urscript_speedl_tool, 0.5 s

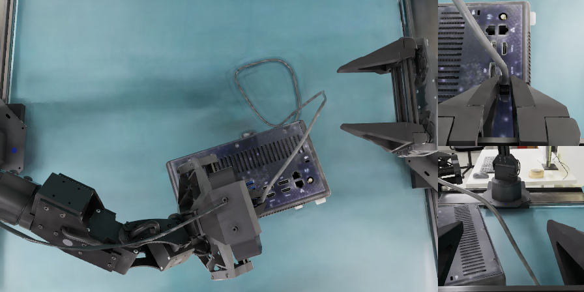R 177 505 173, -100 -2 -1, -1 -1 100, 71. L 56 571 43, 74 61 28, 31 6 -95, 7. Camera 808, 0 98 21, 100 0 0

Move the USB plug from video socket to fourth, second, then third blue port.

speedl(in_tool([0.000, 0.000, 0.000, 0.00, 0.00, 0.00]), a=5) # right
rq_move(6) # right
speedl(in_tool([0.000, 0.002, -0.001, 0.00, 0.00, 0.00]), a=5) # left
rq_move(255) # left
